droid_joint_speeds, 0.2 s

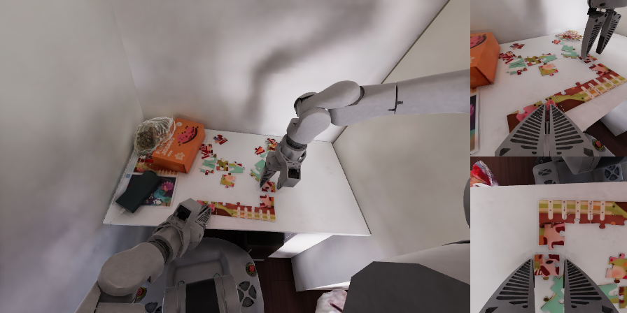R joints 63 -70 -145 -122 -26 20 55, 360 -275 35, 1 0 -100, 24 97 0, 57. L joints 102 -1 22 -141 40 35 -35, 302 -35 18, 59 -50 -64, -65 -76 0, 5. Base. Head -14 52. Camera 53 9 625, 59 -23 -77, -19 -97 15

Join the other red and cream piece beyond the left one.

[-0.25, 0.09, 0.22, 0.31, 0.01, 0.21, -0.06, 0.53, 0.00, 0.00, 0.00, 0.00, 0.00, 0.00, 0.00, 0.95, 0.000, 0.000, 0.00, 0.00, 0.00]
